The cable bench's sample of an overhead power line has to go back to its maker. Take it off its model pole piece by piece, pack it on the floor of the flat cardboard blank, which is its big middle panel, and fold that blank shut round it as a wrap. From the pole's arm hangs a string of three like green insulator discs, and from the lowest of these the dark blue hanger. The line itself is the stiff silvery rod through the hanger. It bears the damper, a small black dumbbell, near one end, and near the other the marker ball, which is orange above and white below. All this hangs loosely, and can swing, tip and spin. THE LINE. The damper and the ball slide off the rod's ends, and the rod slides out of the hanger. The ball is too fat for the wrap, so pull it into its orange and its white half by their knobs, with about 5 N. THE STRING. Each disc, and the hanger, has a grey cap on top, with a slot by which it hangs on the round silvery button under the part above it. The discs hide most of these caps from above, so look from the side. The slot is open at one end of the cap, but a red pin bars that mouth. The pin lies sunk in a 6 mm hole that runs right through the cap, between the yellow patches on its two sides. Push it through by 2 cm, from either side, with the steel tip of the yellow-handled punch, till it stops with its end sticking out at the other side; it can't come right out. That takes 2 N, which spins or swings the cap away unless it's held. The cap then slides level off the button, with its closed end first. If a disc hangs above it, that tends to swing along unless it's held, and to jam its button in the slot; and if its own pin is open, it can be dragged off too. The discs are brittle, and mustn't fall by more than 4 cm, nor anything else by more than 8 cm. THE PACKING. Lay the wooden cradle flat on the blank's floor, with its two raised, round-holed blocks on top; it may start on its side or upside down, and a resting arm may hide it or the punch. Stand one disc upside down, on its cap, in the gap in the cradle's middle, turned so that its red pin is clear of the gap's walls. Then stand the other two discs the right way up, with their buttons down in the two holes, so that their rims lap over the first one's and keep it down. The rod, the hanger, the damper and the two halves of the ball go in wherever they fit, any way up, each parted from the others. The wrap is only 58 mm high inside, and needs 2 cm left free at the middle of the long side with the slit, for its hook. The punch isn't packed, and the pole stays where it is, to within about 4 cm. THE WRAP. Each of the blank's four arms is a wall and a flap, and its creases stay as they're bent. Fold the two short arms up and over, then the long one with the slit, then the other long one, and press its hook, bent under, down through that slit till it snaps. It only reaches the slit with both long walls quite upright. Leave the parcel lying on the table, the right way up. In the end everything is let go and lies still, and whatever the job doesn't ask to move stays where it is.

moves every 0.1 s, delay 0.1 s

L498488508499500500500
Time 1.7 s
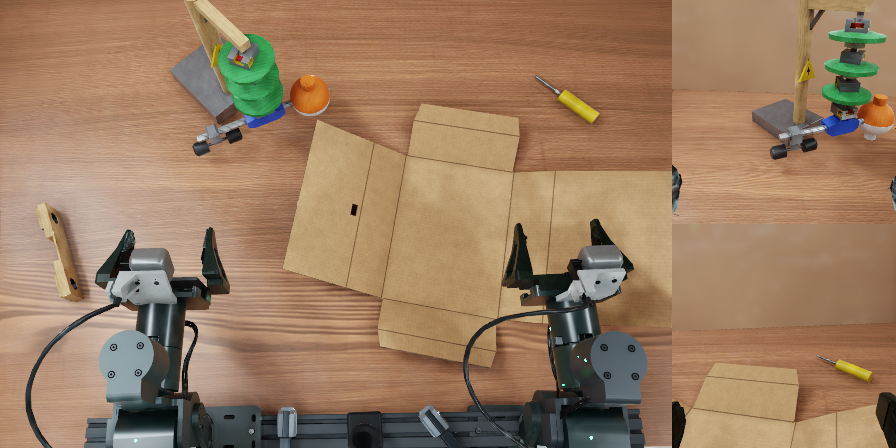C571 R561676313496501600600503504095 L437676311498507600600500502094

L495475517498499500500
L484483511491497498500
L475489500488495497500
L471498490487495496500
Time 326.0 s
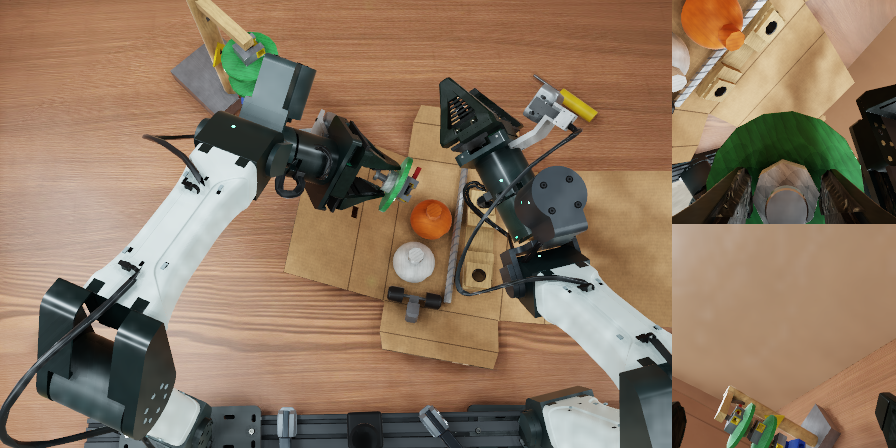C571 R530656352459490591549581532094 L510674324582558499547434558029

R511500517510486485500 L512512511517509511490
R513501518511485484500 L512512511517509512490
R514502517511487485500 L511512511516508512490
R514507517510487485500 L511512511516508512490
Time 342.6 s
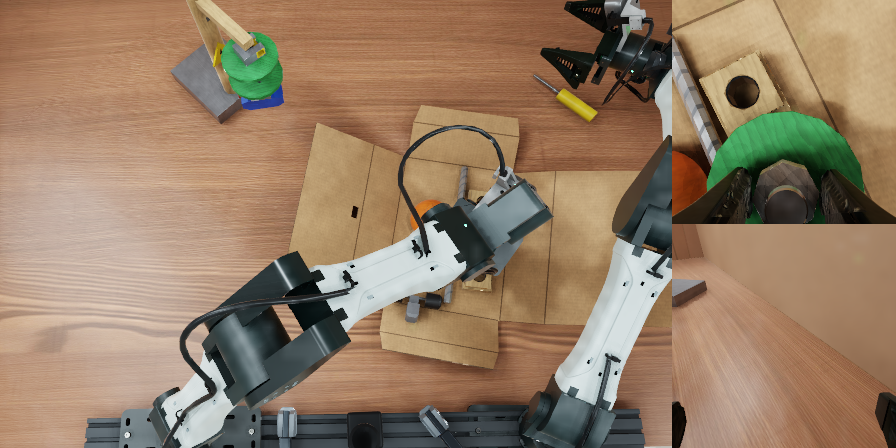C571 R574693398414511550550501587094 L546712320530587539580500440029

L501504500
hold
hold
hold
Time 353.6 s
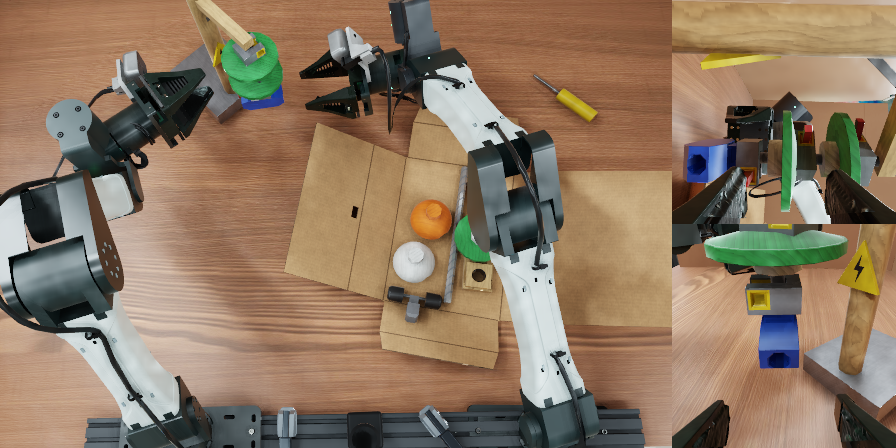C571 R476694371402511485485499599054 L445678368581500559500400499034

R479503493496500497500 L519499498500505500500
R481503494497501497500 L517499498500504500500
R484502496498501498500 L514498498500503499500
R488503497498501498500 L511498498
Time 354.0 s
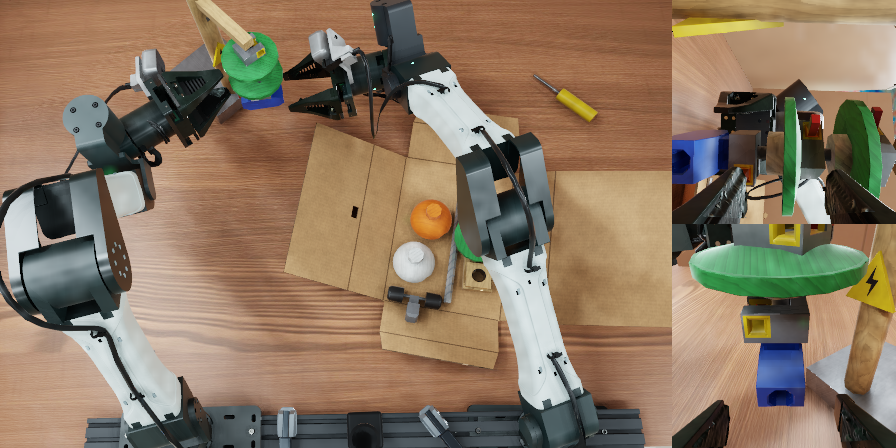C571 R469693370402513484484499599054 L452679367584500554500400499034

R492504497498501498500 L506499499
R493503498 L505501499498501499500
R492502498 L506500499499501500500
R490502497500501499500 L508500499
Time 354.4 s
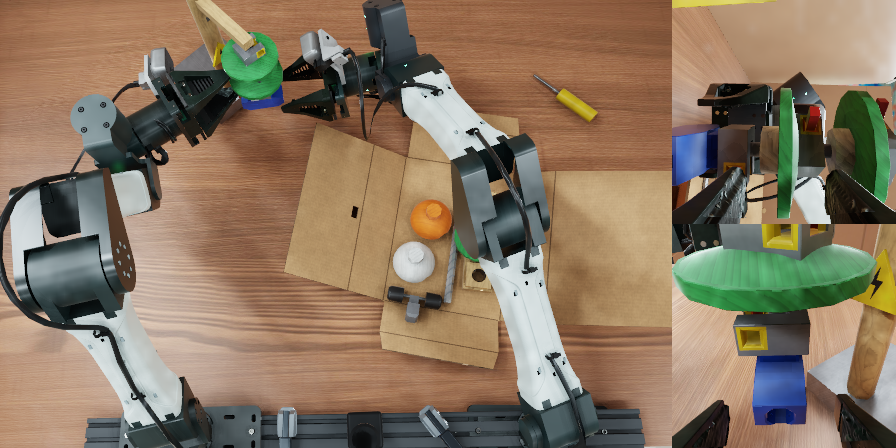C571 R466693370402514485485500599054 L455678366585499552500400499034

R488502497 L509499499500502500500
R491503496 L506499499
R494504497 L502499500
R497504498
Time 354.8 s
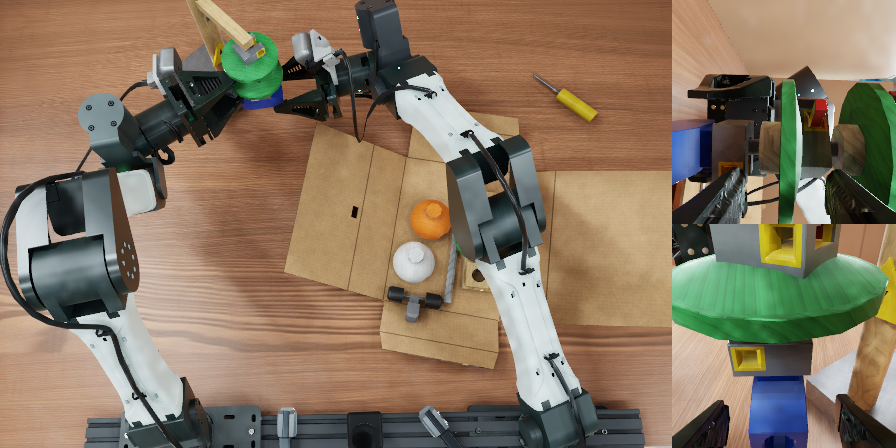C571 R464692370402514486485499599054 L458678366586500550500400500034

R498504498
R498503498
R498504498
R499504498
R498503498
R498504498
R498504498
R498504498
R498504498
R498504498
R499503498
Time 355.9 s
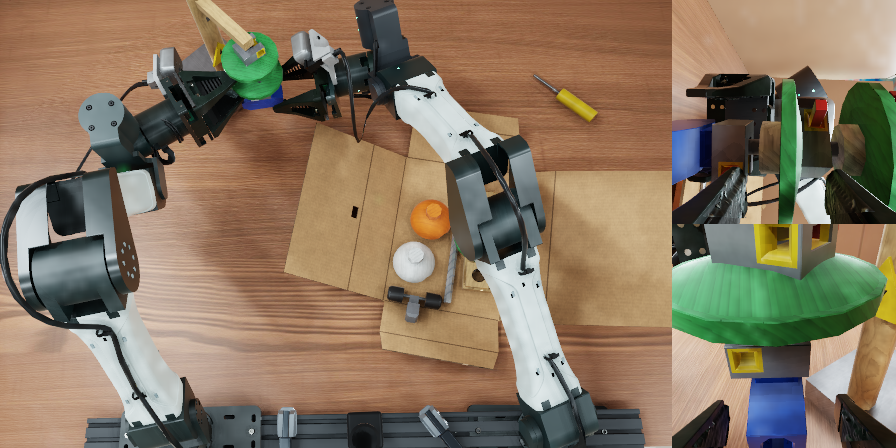C571 R463692370402514486486500599054 L458678366586500550500400500034

R499504498
R500504498
R500504498
R500504498
R500504498499500499460 L500499500500500500467
R500504498498500499460 L500499500500500500467
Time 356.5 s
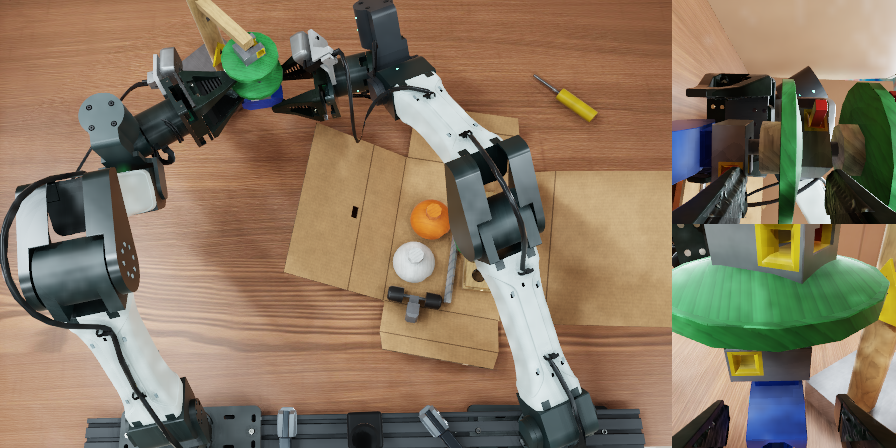C571 R463692370402514486486499599043 L458678366586499550500400500023

R500504498499500499468 L500499500500500500490
R500504498499500499477 L500500500500500500492
R500504498499500499477 L500500500500500500492
R500504498499500499477 L500500500499500500493
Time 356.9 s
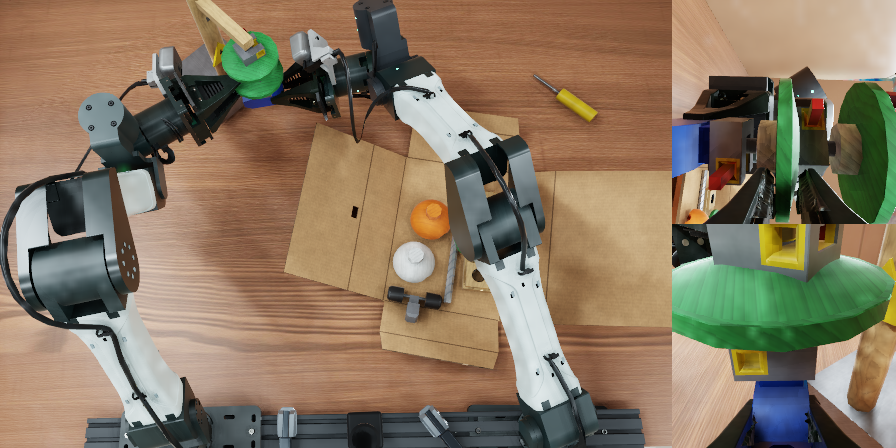C571 R463692370402514486486499599024 L458678366586499550500400499009

R500503498
R500503498
R500503498
R500503498
R500503498
R500503499
R500504499
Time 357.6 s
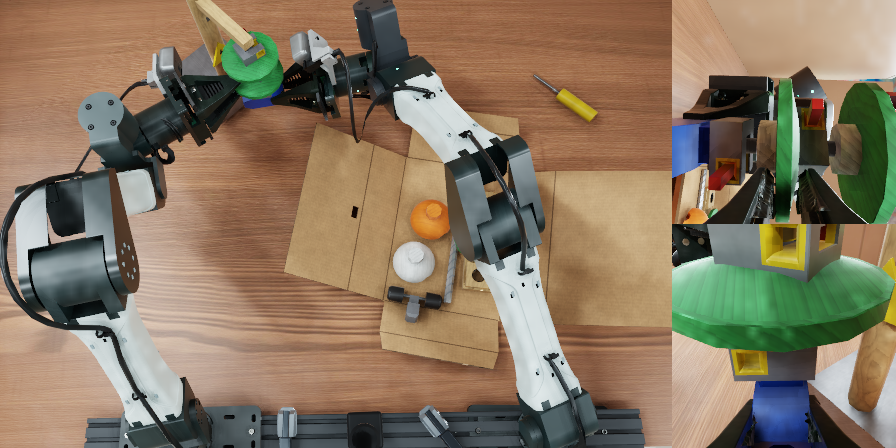C571 R463692370402514486486500599024 L458678366586500550499400500009

R500503499
R500503499
R500503499
R500503499
R500503499
R500503499
R500501502500502499490
R499498505
R500498508500504499490
R499498512500506499490
R499498515500508499490
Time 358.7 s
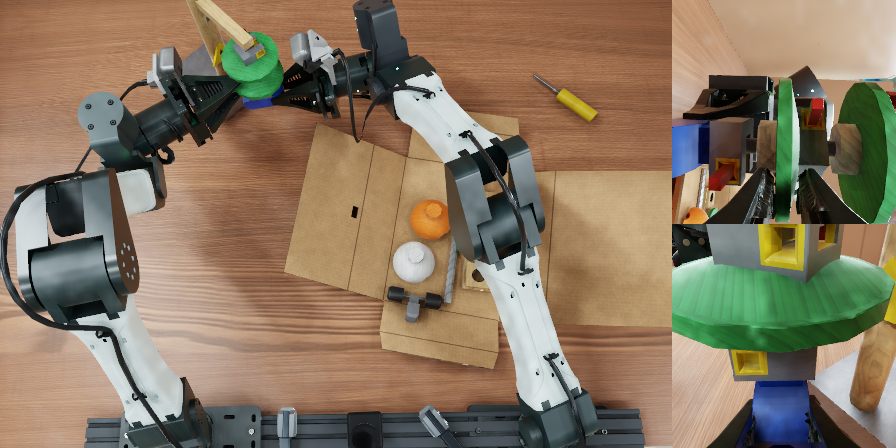C571 R463692370402515486486500599024 L458678366586500550500400500009

R500499516499509498490
R501499512498507498490
R502498514499508498490
R502498516500509498490
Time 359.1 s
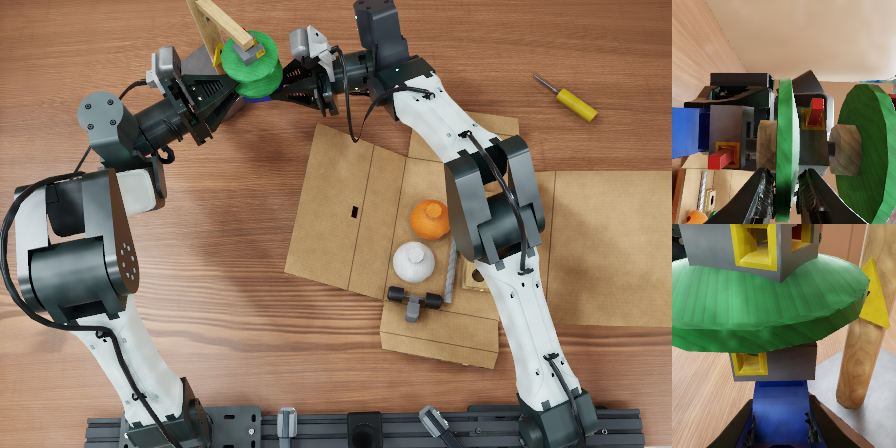C571 R463692372402515490490500599024 L458678366586500551500400500009

R502498517500509498490
R503499518499510498490 L501501499
R504498520499511497490 L501501499
R504498519499510498490
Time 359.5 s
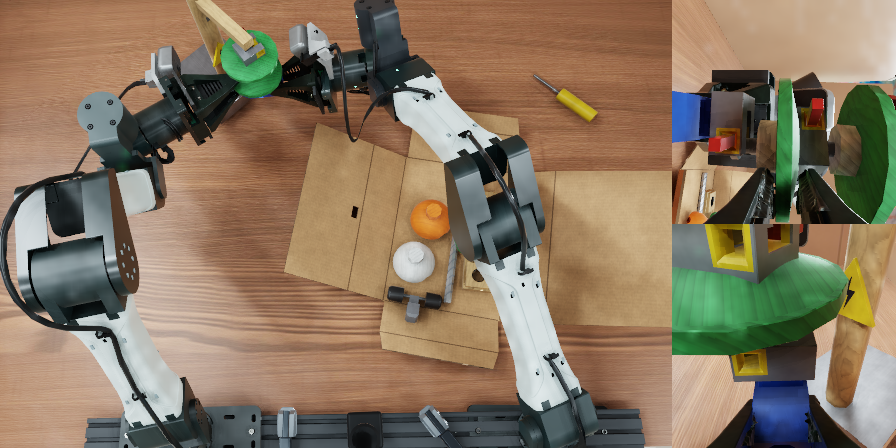C571 R462692374401516494493500600024 L457678367586500552500400499009

R505498517500509498490
R505499516500509498490
R504499515501508498490
R505497512501506499490
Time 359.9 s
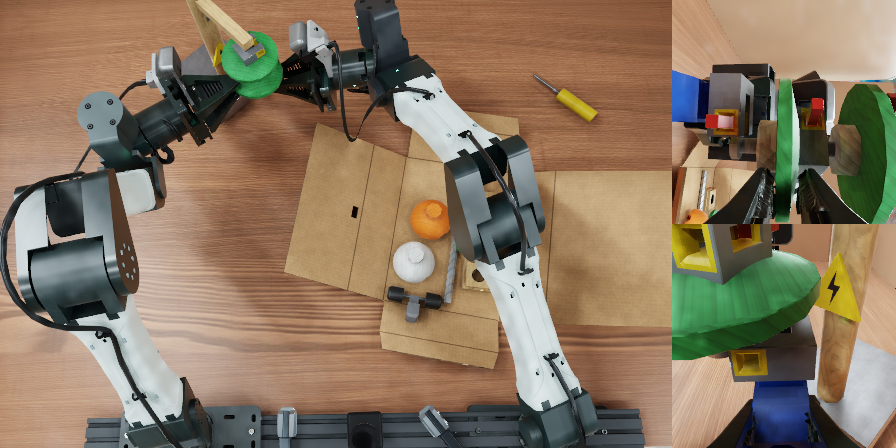C571 R462693376401517497497500600024 L458678366586500551500400500009

R505497511501505499490
R504497511501505499490
R504497511501505499490
R505497511501505499490
R505497511501505499490
R504497511501505499490
R505497511501505499490
R504497511501505499490
R504497511501505499490
R510497515501507499490
R516497519501508499490
R524497525501510499490
R531494526501509500490
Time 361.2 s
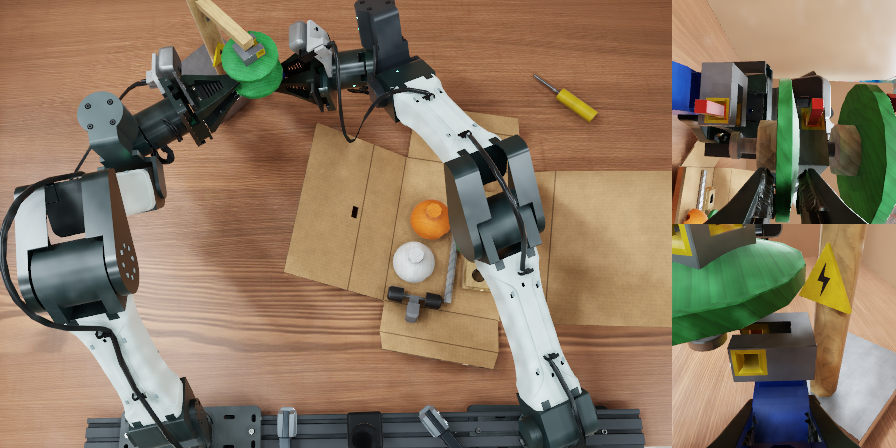C571 R463694377402519501501501600024 L458678366586500551500400500009

R540491530501509501490
R546489531501509502490
R535488524501507502490
R535488522502506502490
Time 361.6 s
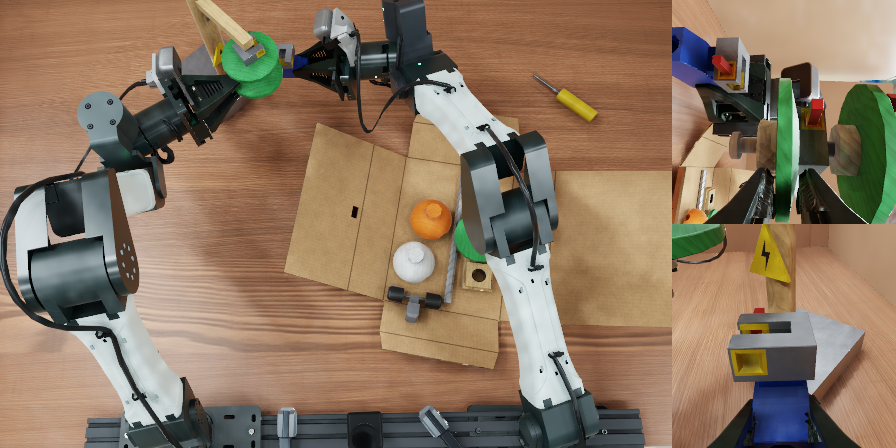C571 R473695385403520510510501599024 L458678366586500551499400500009

R537487522502506502490
R536486521502506502490
R537486505503504501490
R538487489503502499490
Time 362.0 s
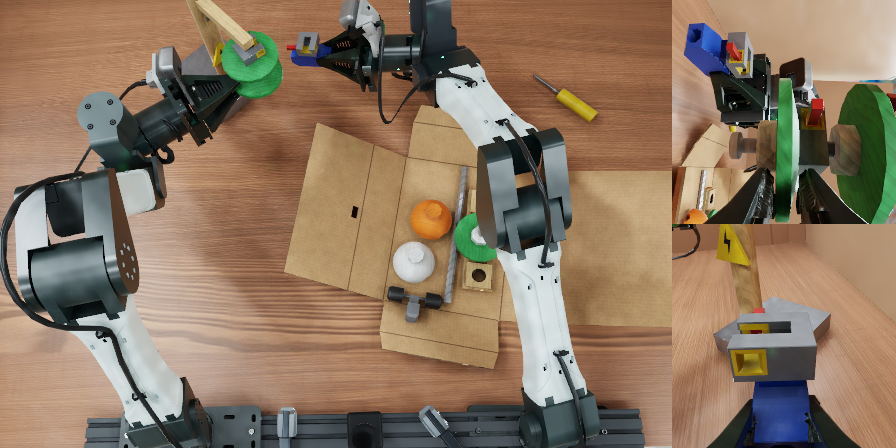C571 R482697390404521516517503598024 L458678366586500551500400500009

R536482477504501498490
R535465475510499499490 L500500500501500500524
R535454476513499499490 L500500500501500500524
R536456477513499500490 L500500500500500500516
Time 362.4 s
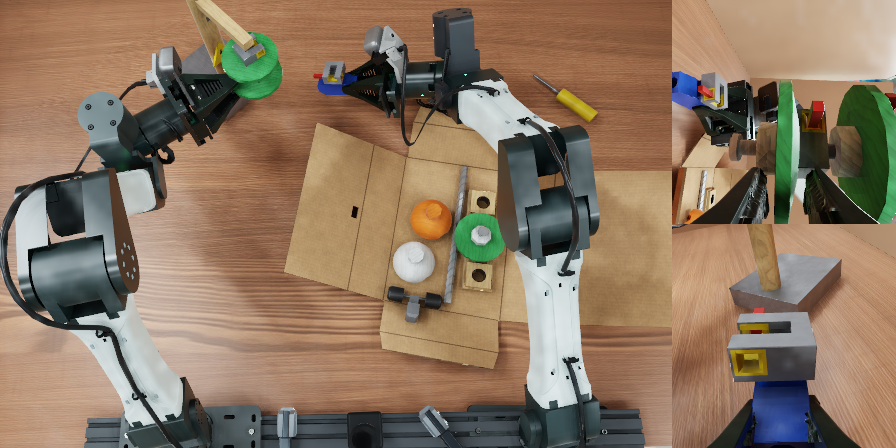C571 R492704381405529516519511597024 L458678366586500551500400500023

R536463475512498499490
R535470473511498499490 L500497500
R533471474512498499490 L500498499
R533470475512498500490 L491497500500498500500
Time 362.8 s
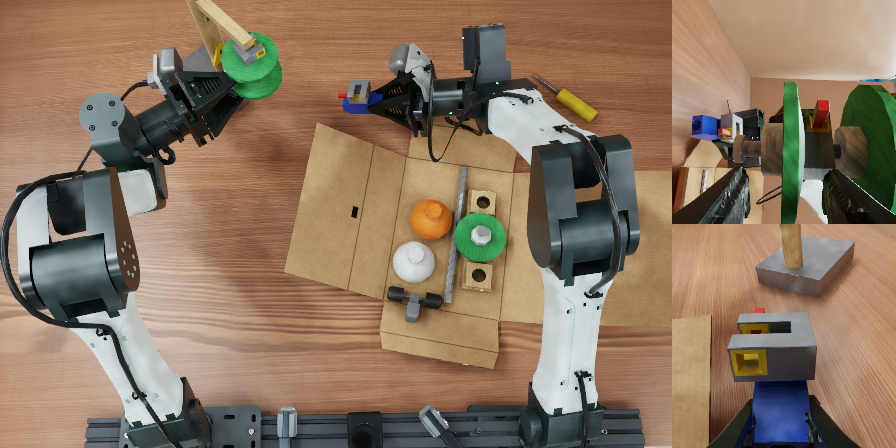C571 R502703370407534515520511597024 L458679366586500551500400500032

R534469475512498500490 L482497501500496500500
R534470475512498500490 L476498502500494500500
R533471475512498499490 L469498503500492500500
R532472476513498499490 L468498503500492500500
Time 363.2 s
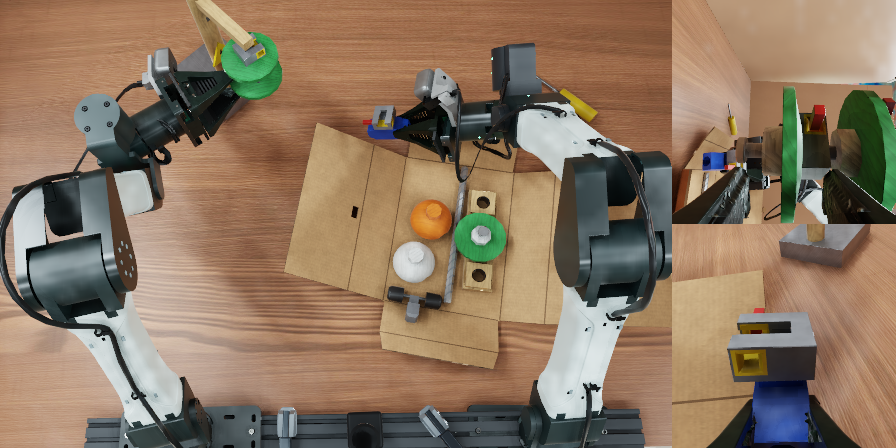C571 R512703359409539514520512597024 L455678367585499553500400500032

R532474477513498499490 L469498502500493500500
R533479478513498499490 L479498499505494504500
R533484478513499499490 L487499497510495508500
R527486484513499499490 L493499495511496509500
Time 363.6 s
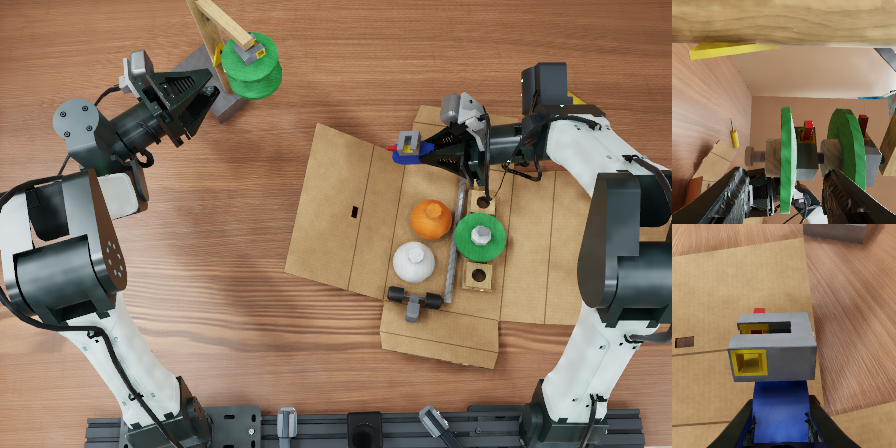C571 R522702347410542512519512598024 L448678367582500558501400498032

R518498493513499500490 L494498494514496511500
R511510501512499501490 L495495493517495513500
R507509503510500502490 L494493494516495512500
R506503505507500503490 L495490493518495514500
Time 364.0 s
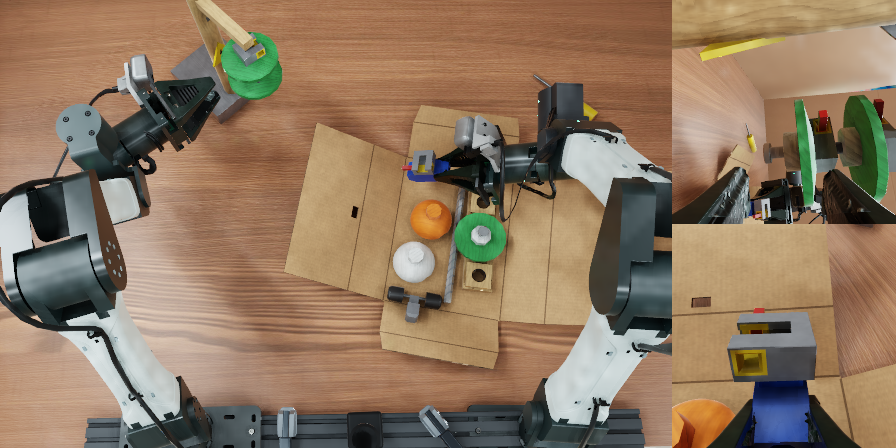C571 R526706343411544513517505598024 L448681366581501559510401488032

R505497505504501503490 L495486493521495516500
R505493507505501503490 L496484492524494518500
R505492507504501503490 L496485491526494519500
R505492507504501503490 L496487491526494519500
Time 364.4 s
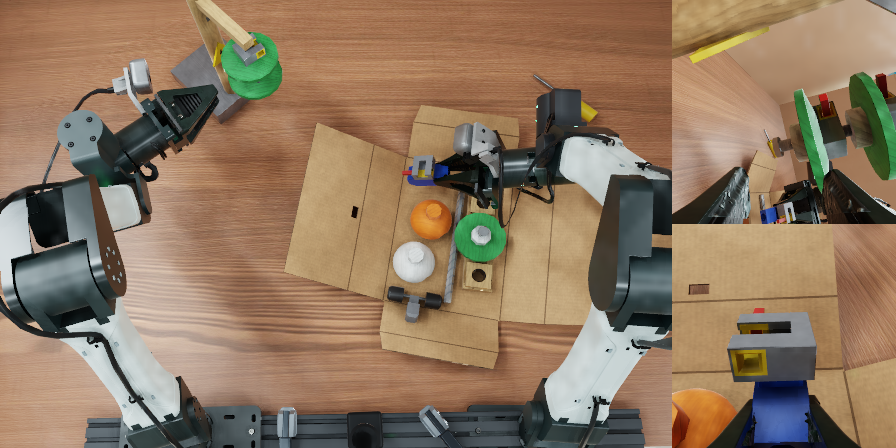C571 R526708342411545513516503599024 L448682364579502561523406473032

R505492507504501504490 L497487491526495520500
R505491507504502504490 L497486491526495520500
R505491507503502504490 L497485491526495521500
R505491507503502504490 L497486491526495521514
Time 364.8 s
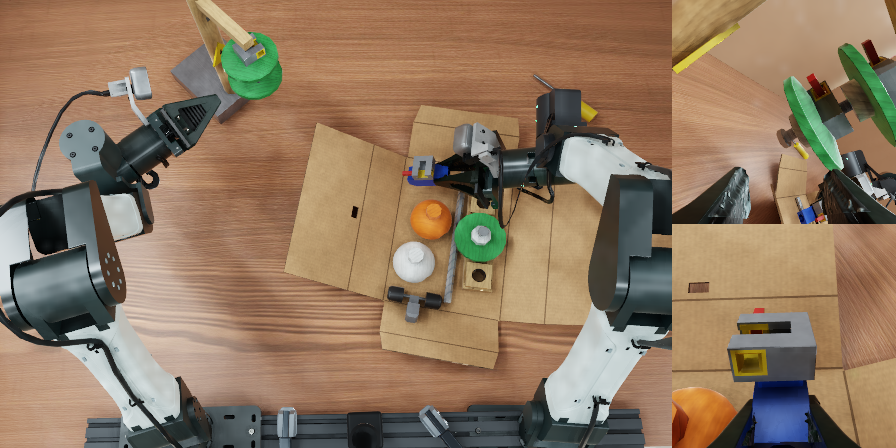C571 R526709342412545513516503599024 L448682362577502563539419456032

R505491507503502504490 L498487491526495521514
R505491507503502504490 L498488490525495521518
R505491507503502504490 L498488490525495521512
R505491507503502504490 L498487490525495521517
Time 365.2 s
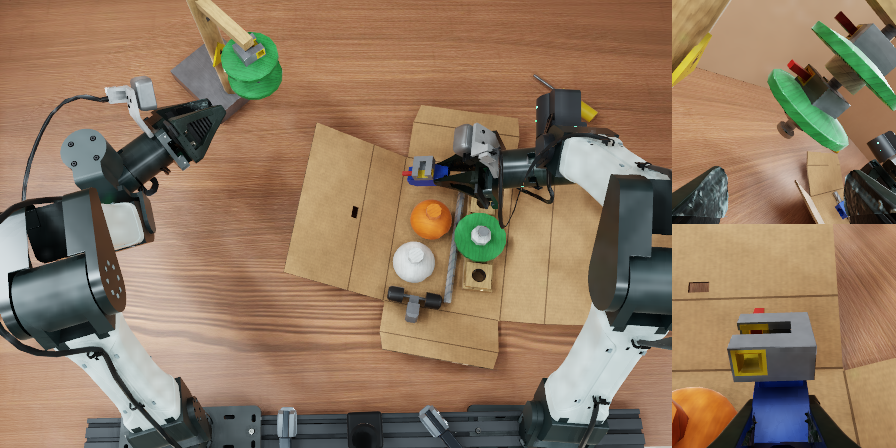C571 R526709342412545513516503599024 L448683360576503565551435443051

R505491507503502504490 L498487491525495521512
R503491506503501504490 L498488490525495522517
R501492504502500503490 L498488490525495522512
R500493503 L498488490525495522516
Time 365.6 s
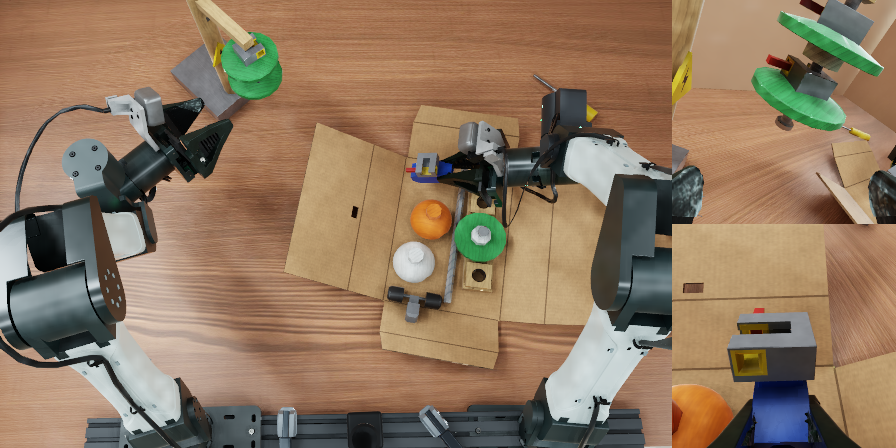C571 R528708343411543515517501598024 L448683357573503568564462433076

R500494503 L498488490525495522511
R500494503 L501489495520496517511
R500494503 L503488500515496512506
R500494503 L505489503511497508500
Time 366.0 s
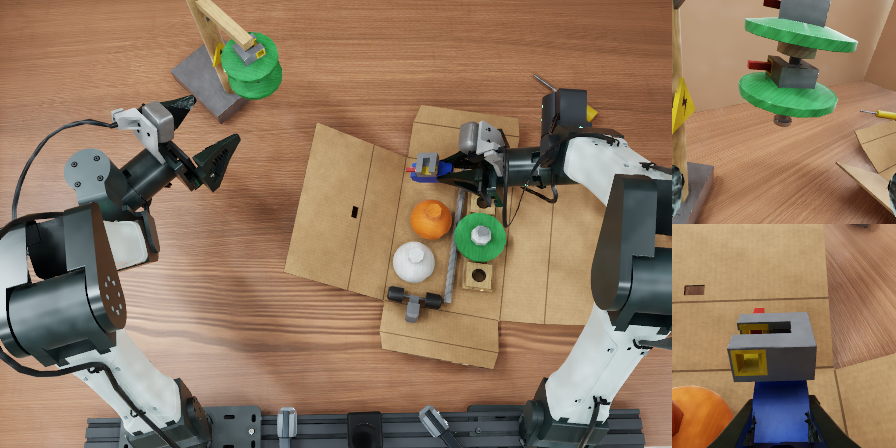C571 R528708343411543515517502598024 L448682356571502571570487430093

R500494503 L505490504508497506500
R500495503 L504490504507497506500
R500495504 L503490505507497505500
R501496504 L501489504506497504500
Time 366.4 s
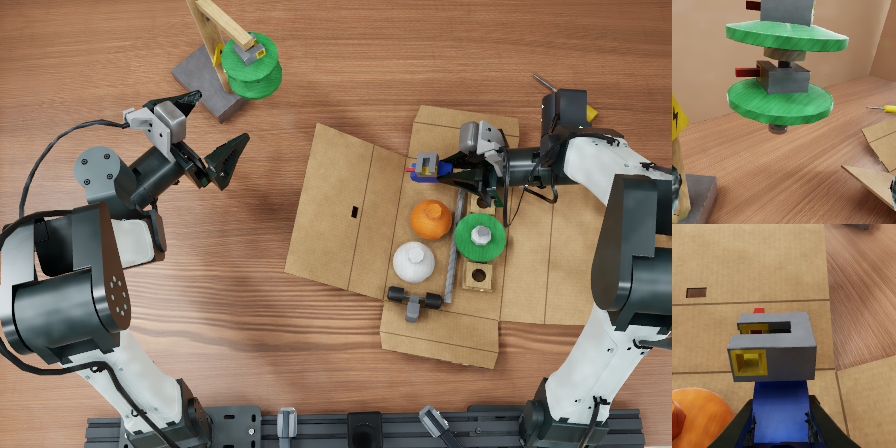C571 R527707343411542515517502598024 L451682356570502571571493430094

R501496504 L499489503505497503500
R501496504 L497489503505498502500
R500496504 L497489502504498502500
R500496504 L497489502504498502500
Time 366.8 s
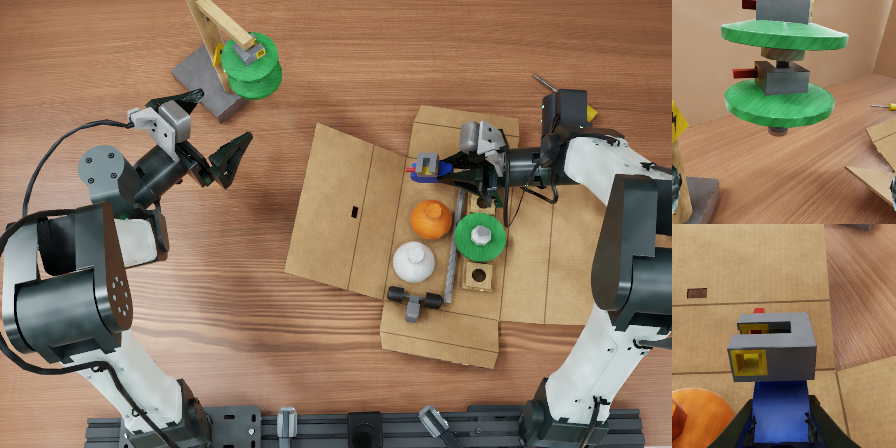C571 R527707343410542515517502598024 L452682357570502572572496430094

R500497504 L497489502504498502500
R500497504 L497489502504498502500
R500497503 L498489502504499502500
R500497503 L498489502504499502500
R500498503 L498489501504499501500
R500497503 L498489502504499501500
R500498503 L498489502503499501500
R500498503 L498490502503499501500
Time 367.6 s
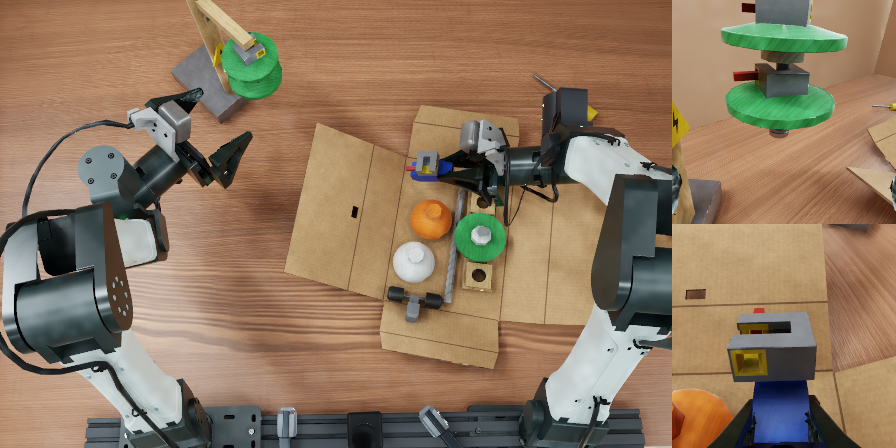C571 R528707343410542515517502598024 L452682357570502572572497431094

R500498503 L498490502503499501500
R500498503 L498490502503499501500
R500498503 L498490502503499501500
R500498502 L498490502503499501500
L498490502503499501500
L498490501503499501500
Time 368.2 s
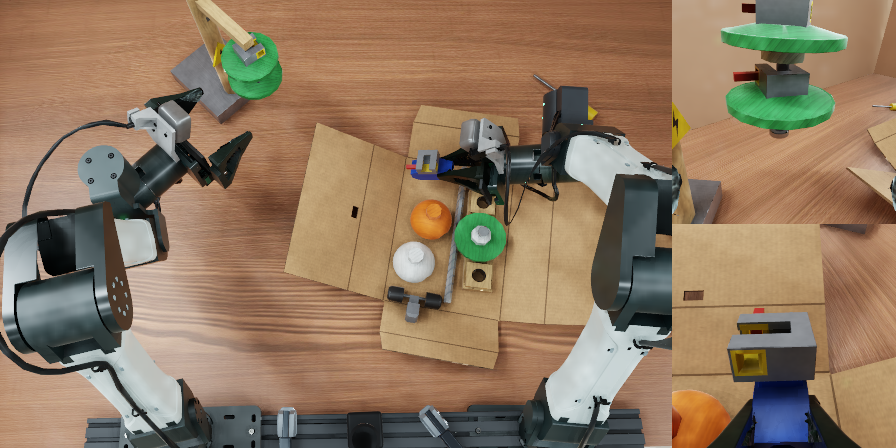C571 R528707344410542515517501599024 L452682357570502572572497430094

L498491501503499501500
L498492500503499501500
L498492500
L498493500
L498493500
L498492500
L498492500
L499492500
L499493500
L498492500
L498492500
R498506500 L498492500
R497512500 L499493500
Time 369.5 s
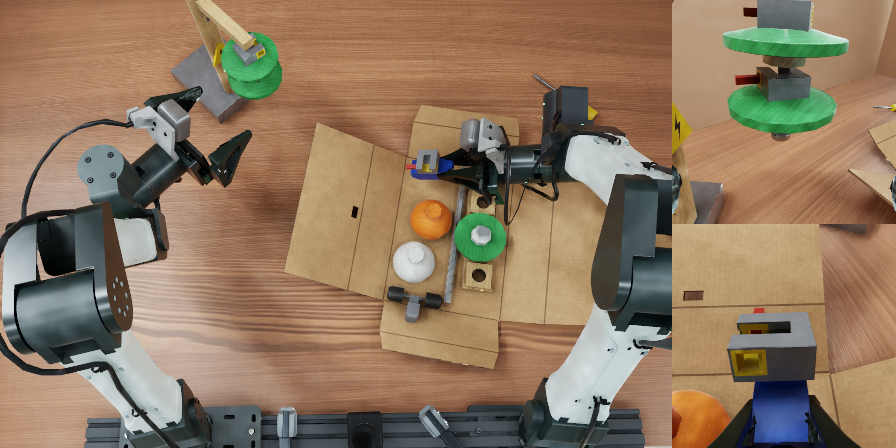C571 R528706344410542516517500599024 L451681357569502572572498431094

R496517499 L499493500
R496520495496500501490 L499494500
R496521492494501501490 L499494500
R496520490493501501490 L499494500
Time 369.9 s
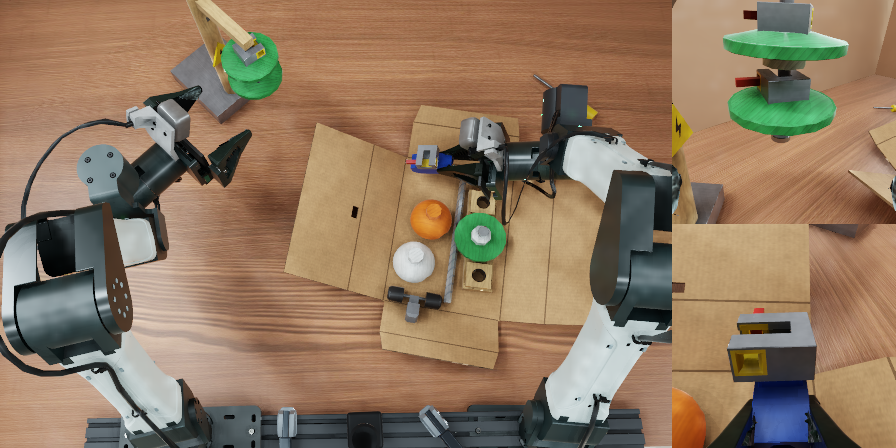C571 R528708347411541519517494598024 L451681357569501572572498431095

R497520488492500501490 L499495500
R496521487491500501490 L499497500
R497522488492500501490 L499497500
R497518488493500500490 L500497500
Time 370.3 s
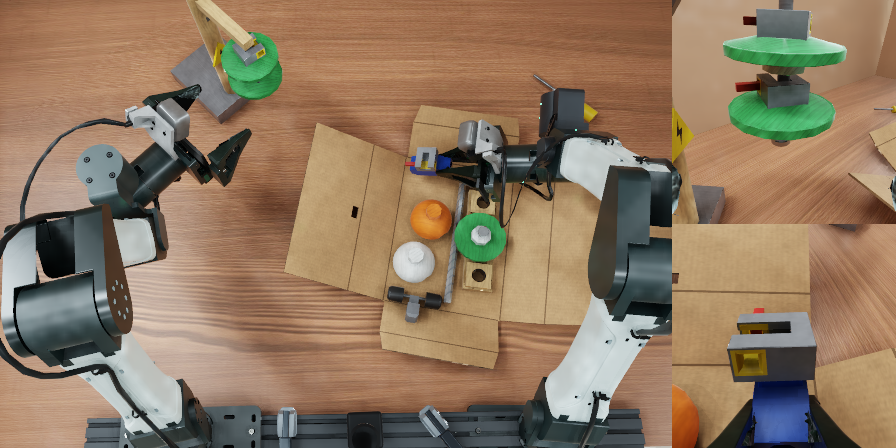C571 R528711347411541518518495598024 L451680357569501572572499431095

R497516488493500500490 L500497500
R497513488494500500490 L500498500
R497513488494500500490 L499498500
R497513488494500500490
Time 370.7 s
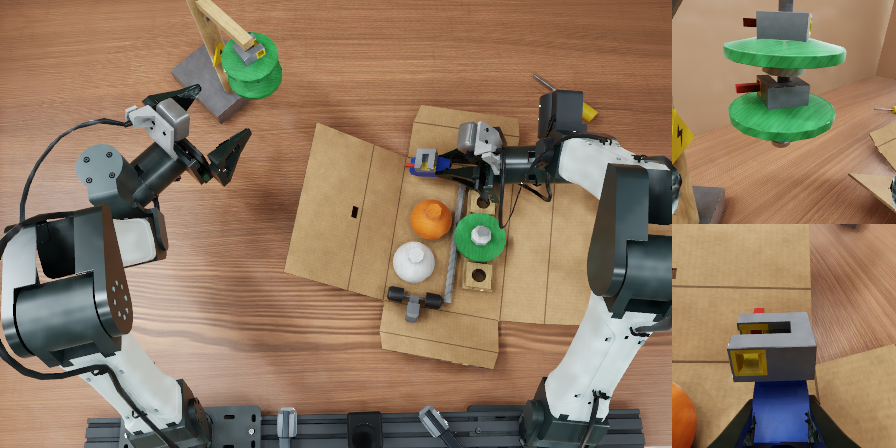C571 R528712347411541518518495598024 L451680357569501572572499431095

R497513488494500500490
R497513488494500500490
R497513488493500500490
R497512489493500500490
R497512489494500500490
R497512489494500500490
R497512489493500500490
R497512489493500500490
R497512489494500500490
R497516485492500500490
R496520481490500501490
R496522479489500501490
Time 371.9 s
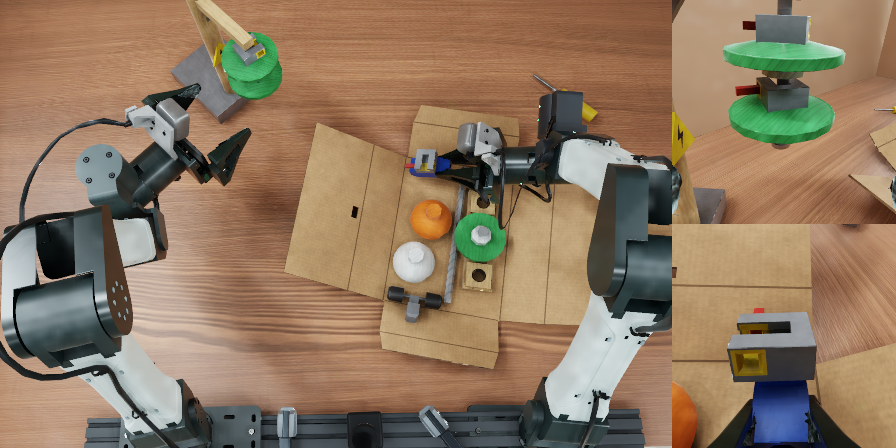C571 R528712347411541518518495598024 L451680357569500572572500431095

R496520481490500501490
R497515485492500500490
R497512488493500500490
R497512488493500500490
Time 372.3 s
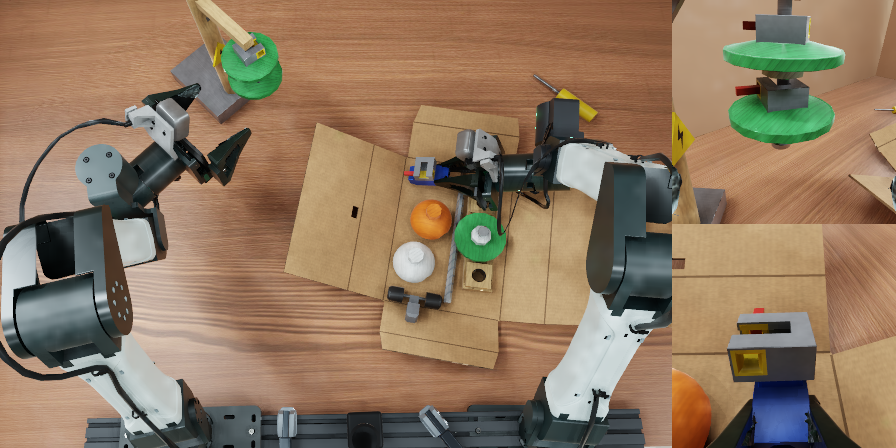C571 R527715345410541517518499598024 L451680357569500572572500431095

R497512488493500500490
R498507493496500500490
R498501498498500500490
R498501498
R498501498
R498501498
R498501498
R498501498
R498501498
R498501498
R498501499
R499501499
hold
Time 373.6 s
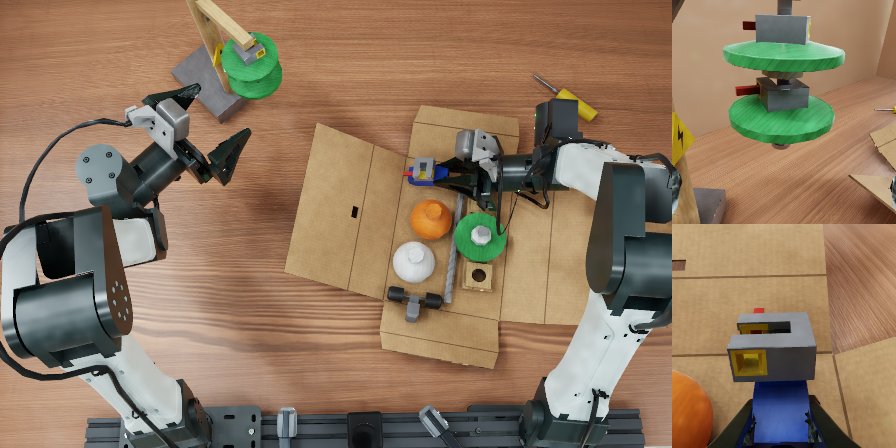C571 R527715344410541516518500598024 L451680357569500572572500431095

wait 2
R500501499500500500515
R500501499500500500515
R500501499500500500513
hold
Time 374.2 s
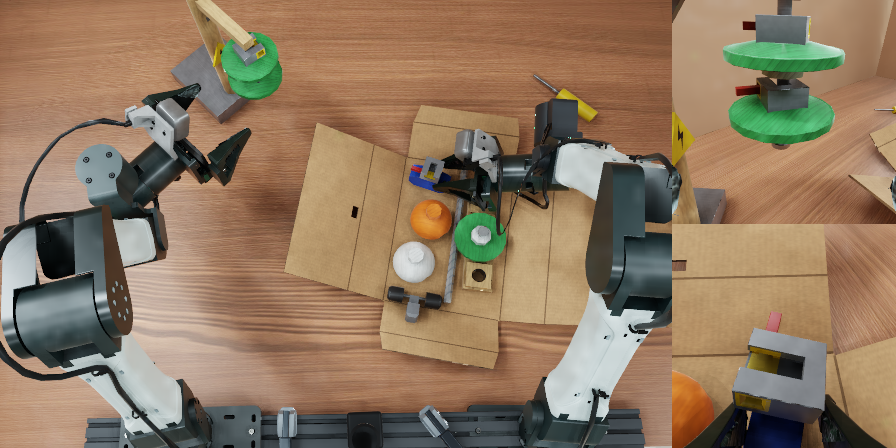C571 R527715344410541516518500598037 L451680357569500572572500431095

hold
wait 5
R503487499
R505473498
R508460500
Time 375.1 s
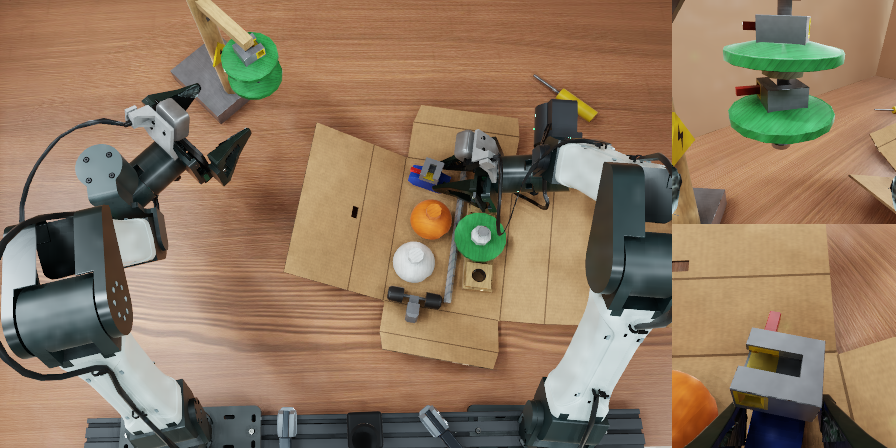C571 R527715343410542514518505598037 L451680357569500572572500431095

R511447508508500499500
R501449519504502502500
R491457525497504505500
R483466525487507508500
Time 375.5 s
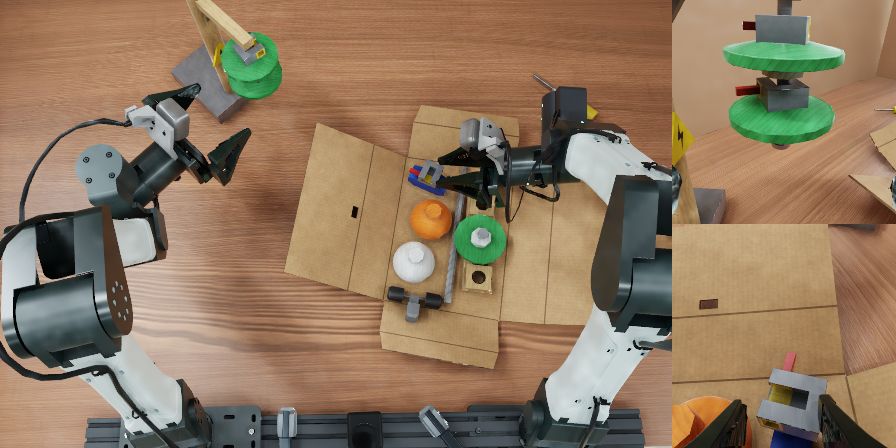C571 R527704343410541513518508598037 L451680357569500572572500431095

R477469523481507509500
R474471522476507510500
R475472523475508511500
R475476522473508511500
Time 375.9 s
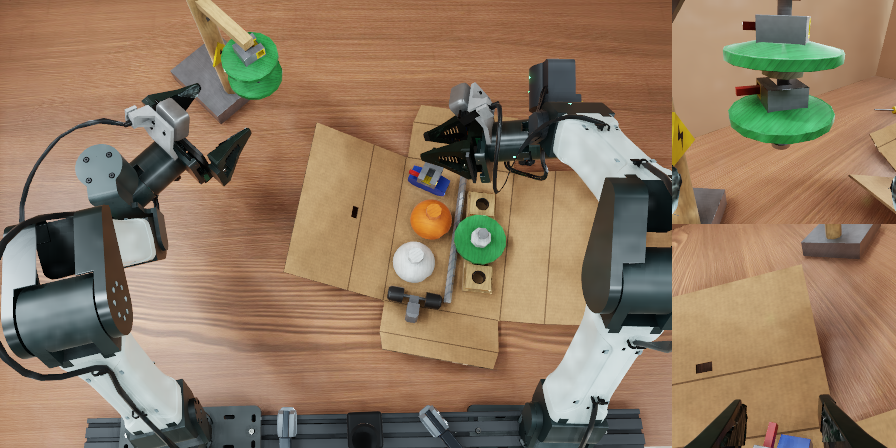C571 R520695350407535512522524594037 L451680357569500572572500431095

R475478520470508511500
R475477521470508511500
R475477521469508511500
R475477520468508511500
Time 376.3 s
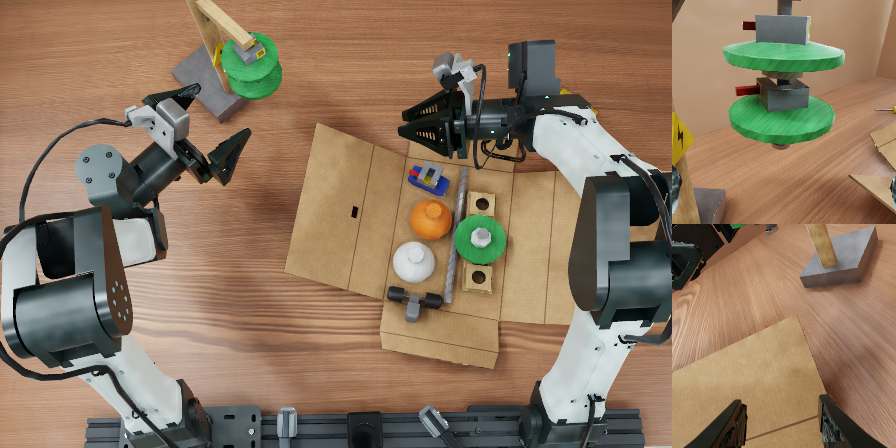C571 R511689356404527512524547585037 L451680357569500572572500431095

R475478520467507511500
R475479520466507511500
R475479521466507511500
R475479521465508510500
